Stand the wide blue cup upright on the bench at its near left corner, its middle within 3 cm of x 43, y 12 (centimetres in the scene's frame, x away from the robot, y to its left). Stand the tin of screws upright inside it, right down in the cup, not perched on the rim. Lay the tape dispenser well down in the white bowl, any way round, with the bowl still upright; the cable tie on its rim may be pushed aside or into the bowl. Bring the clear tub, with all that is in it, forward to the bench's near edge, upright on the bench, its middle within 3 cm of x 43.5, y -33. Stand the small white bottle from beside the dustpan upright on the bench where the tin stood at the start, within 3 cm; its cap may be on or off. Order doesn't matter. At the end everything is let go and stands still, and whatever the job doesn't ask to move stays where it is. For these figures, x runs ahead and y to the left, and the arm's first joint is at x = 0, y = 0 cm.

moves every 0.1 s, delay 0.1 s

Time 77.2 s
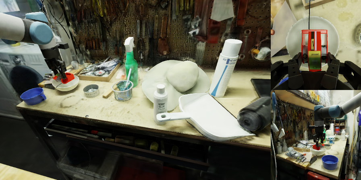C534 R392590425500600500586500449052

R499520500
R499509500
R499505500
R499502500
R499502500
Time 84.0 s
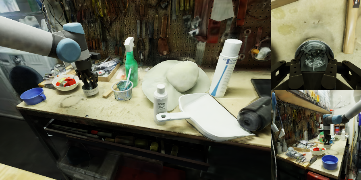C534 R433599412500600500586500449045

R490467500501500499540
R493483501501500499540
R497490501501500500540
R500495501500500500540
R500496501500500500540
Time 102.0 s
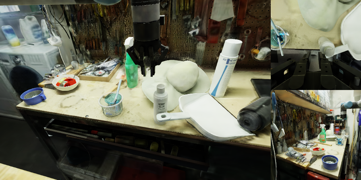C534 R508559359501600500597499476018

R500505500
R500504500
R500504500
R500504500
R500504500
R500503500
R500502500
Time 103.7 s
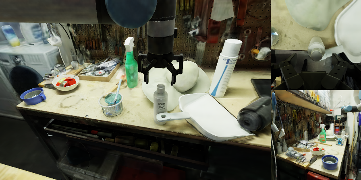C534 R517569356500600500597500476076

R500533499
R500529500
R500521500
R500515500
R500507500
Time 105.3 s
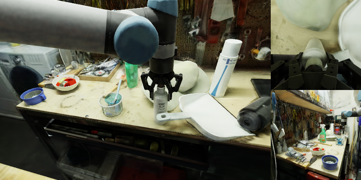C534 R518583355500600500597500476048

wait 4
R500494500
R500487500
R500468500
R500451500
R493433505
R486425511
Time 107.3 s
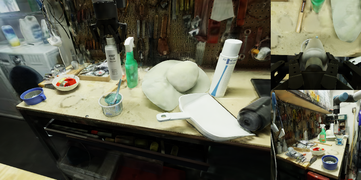C534 R472546387500600500597500476049

R436514544
R436518544
R441529540
R445537538
R458551528
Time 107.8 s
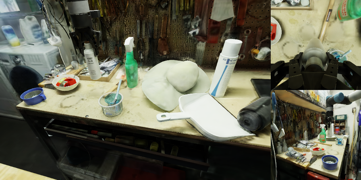C534 R445556406500600500597500476049

R468558522
R484555511
R492546506
R498529501
R498519500
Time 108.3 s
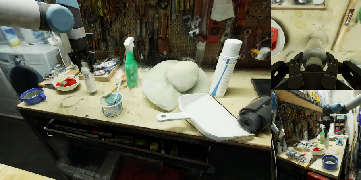C534 R435579413500600500597500476049

R499507501
R499503501
hold
hold
hold
R500500500500500500536
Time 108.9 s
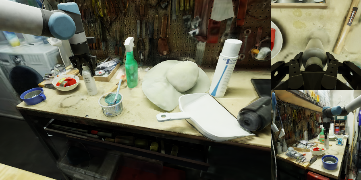C534 R434582413500600500597500476049

R500500500500500500536
R500493500500500500536
R500486500500500500529
R500466500500500500518
R500450500500500500506
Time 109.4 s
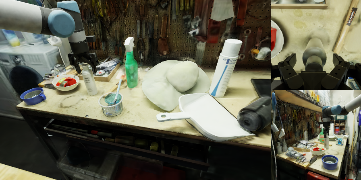C534 R434580413500600499597500476082

R499436494
R497433488
R493446473
R490462463
R491482464
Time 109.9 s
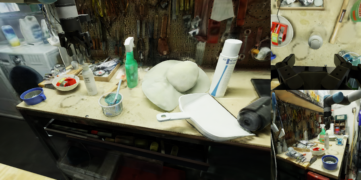C534 R432557407500600499597500476085

R493490473
R497497486
R499497493
R500498498
R500498499
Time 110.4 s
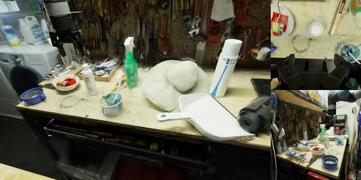C534 R430554399500600499597500476085

R500498498
R501497499
R501498499
hold
hold
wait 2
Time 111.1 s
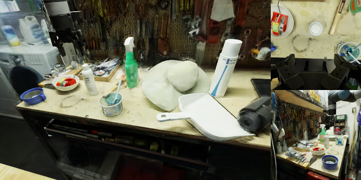C534 R430553398500600500597500476085

hold
hold
hold
hold
hold
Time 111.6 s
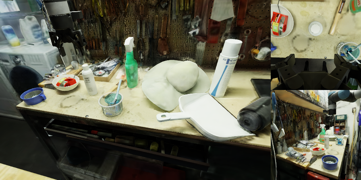C534 R430553398500600500597500476085

hold
hold
hold
hold
hold
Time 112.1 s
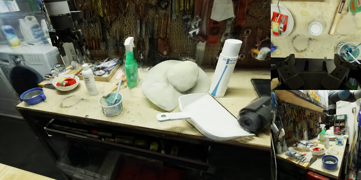C534 R430553398500600500597500476085

done
